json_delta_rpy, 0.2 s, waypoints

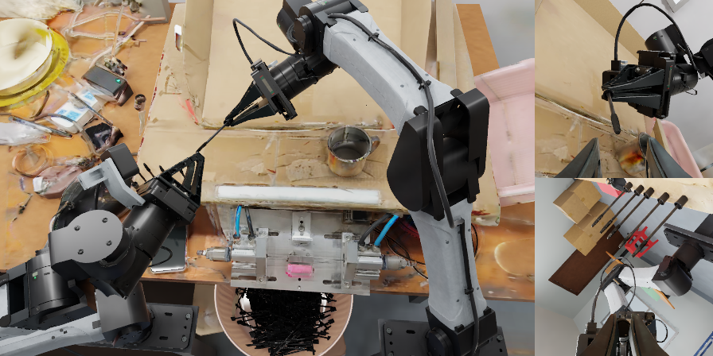R 303 99 289, -45 81 -38, -47 -57 -67, 10. L 189 147 321, 94 -34 -9, -16 -64 75, 29. Camera -81 -4 778, 48 7 -87, 7 -100 -4

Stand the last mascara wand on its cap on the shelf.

{"right": {"grip": 0.04}, "left": {"position": {"x": 1.9, "y": 1.5, "z": 10.5}, "rotation": {"roll": -0.5, "pitch": -0.6, "yaw": 0.6}, "grip": 0.31}}
